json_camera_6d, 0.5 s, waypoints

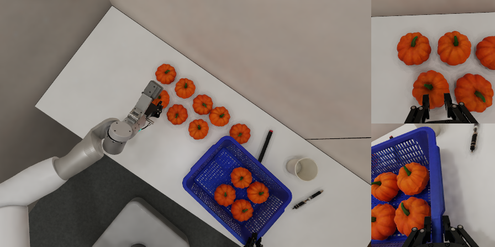R 256 411 891, 34 -68 65, 68 66 33, 17. L -107 -82 904, 31 -47 83, 84 55 0, 23. Camera 1012, 0 -8 -100
{"right": {"position": [0.256, 0.411, 0.891], "rotation": [0.647, -0.329, -0.687, 0.681, 0.655, 0.327], "gripper": 0.017}, "left": {"position": [-0.107, -0.082, 0.904], "rotation": [0.450, -0.692, -0.565, 0.837, 0.548, -0.004], "gripper": 0.023}}

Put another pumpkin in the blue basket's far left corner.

{"right": {"position": [0.256, 0.411, 0.891], "rotation": [0.648, -0.329, -0.687, 0.680, 0.655, 0.328], "gripper": 0.000}, "left": {"position": [-0.116, -0.094, 0.907], "rotation": [0.451, -0.693, -0.562, 0.838, 0.545, 0.000], "gripper": 0.024}}
